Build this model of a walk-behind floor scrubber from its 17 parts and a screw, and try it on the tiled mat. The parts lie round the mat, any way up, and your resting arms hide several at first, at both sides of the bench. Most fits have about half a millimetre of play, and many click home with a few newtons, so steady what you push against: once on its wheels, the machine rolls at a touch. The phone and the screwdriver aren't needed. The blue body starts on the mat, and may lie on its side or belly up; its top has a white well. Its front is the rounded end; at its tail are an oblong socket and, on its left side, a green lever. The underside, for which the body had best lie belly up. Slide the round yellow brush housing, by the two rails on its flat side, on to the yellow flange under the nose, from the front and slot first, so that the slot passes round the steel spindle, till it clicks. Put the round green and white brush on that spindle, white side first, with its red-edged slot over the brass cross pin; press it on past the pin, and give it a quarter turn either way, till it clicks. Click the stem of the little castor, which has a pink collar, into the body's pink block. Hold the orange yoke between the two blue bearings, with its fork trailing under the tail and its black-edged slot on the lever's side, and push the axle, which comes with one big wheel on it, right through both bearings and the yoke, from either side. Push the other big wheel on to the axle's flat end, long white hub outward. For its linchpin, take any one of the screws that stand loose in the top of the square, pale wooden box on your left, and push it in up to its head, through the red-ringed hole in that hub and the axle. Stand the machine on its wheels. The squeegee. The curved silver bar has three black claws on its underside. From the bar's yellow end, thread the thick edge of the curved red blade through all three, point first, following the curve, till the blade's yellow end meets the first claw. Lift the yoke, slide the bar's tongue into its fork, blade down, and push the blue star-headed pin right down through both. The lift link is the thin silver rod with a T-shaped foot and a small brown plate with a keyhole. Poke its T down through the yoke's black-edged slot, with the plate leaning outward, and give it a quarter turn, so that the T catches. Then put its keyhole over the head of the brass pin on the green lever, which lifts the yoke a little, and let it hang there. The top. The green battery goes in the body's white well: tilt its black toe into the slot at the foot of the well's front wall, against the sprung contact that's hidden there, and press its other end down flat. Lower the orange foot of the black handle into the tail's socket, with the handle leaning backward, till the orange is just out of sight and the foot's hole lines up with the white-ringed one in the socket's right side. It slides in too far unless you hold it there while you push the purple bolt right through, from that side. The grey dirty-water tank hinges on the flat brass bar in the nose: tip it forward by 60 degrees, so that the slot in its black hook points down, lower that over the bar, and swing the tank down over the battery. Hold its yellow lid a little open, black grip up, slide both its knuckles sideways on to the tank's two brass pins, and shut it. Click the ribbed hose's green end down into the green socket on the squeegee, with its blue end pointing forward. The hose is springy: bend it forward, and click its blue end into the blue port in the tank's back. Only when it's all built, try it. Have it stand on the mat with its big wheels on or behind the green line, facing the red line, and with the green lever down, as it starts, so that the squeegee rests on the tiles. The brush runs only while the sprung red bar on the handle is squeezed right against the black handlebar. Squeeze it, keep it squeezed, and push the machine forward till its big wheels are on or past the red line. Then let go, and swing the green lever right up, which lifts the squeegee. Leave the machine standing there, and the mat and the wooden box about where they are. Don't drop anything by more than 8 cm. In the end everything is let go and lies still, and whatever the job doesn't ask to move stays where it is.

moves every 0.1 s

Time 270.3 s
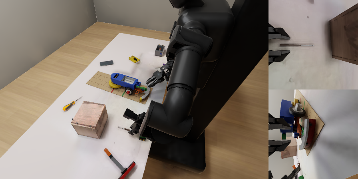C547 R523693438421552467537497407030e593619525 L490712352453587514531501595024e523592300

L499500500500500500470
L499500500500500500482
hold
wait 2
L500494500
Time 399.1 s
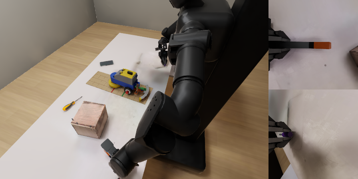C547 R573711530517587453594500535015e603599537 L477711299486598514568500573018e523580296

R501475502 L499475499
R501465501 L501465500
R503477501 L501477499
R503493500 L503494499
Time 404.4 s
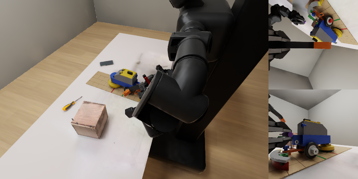C547 R523688450407495464495600497015e621626499 L508644391484510598449414500018e521565296

L506499528514490490490
L506499527514490490490
L504500526513490490490
L503500524513490489490
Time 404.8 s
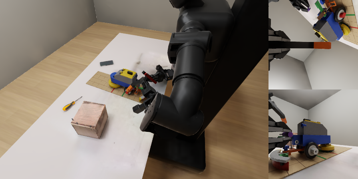C547 R523688450407495464495600497015e621626499 L510643403470494595439424475018e525582296

L502500523513490490490
L502501523513490490490
L502500523513489490490
L502500522513489490490
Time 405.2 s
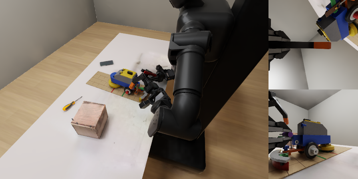C547 R523688450407495464495600497015e621626499 L510643412453481586435440452018e531598300

L503500522513490489490
L502501521513490489490
L502500521513489490490
L501500520513489490490
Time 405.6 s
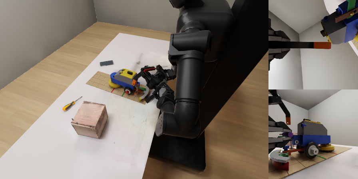C547 R523688450407495464495600497015e621626499 L510643421437474573437461432018e538614308

L501501519512489489490
L501501518512490489490
L502500518512490490490
L501500518513489490490e529526530
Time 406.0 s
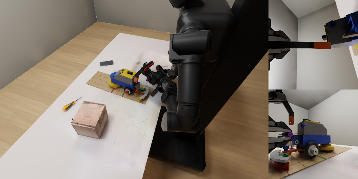C547 R523688450407495464495600497015e621626499 L510643428422473557445484418018e547625318

L501501518513489489490e531524532
L500511513509491492490
L500517509506495495490
L499518506503497497490
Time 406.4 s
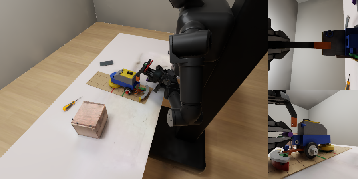C547 R523688450407495464495600497015e621626499 L510648433414475545454500411018e555632329

L499508504
L498506503
L496507503e506502506
L496507503e507502506
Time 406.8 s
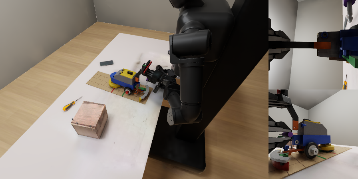C547 R523688450407495464495600497015e621626499 L508651434413476544455501411018e556634332

L497507501
L498506502
L497505503
L496505503
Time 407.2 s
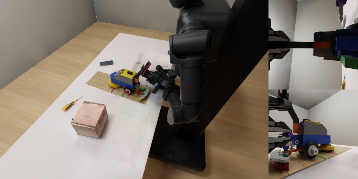C547 R523688450407495464495600497015e621626499 L507654434413476544455501411018e556635333

L497503502500500500490
L498501501e506500501
L499499501e506499500
hold
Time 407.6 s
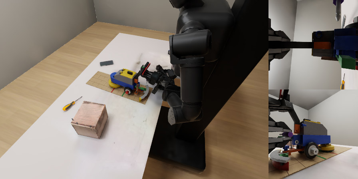C547 R523688450407495464495600497015e621626499 L507655435413476544455501411018e557635334

hold
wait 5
L503500502
L505501504500499501490
L505501503
